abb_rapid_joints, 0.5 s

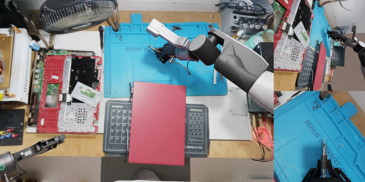R joints 68 31 -91 -76 63 41 12, 516 -24 42, 27 42 -86, 84 -54 0, 14. L joints -57 118 114 -116 -112 31 -47, 183 289 151, 43 -80 -42, 20 -38 91, 33. Camera 163 52 987, 21 1 -98, 2 -100 0
T_ROB_R: MoveAbsJ [67.5,31.2,-91.3,-76.3,62.8,41.3,11.7], vmax, fine, tool0;
T_ROB_R: g_MoveTo 13.7;
T_ROB_L: MoveAbsJ [-57.3,118.4,113.7,-115.9,-112.4,30.8,-47.1], vmax, fine, tool0;
T_ROB_L: g_MoveTo 33.2;

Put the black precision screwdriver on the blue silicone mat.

T_ROB_R: MoveAbsJ [66.3,29.7,-92.1,-77.2,62.3,40.9,11.0], vmax, fine, tool0;
T_ROB_R: g_MoveTo 0.0;
T_ROB_L: g_MoveTo 34.3;
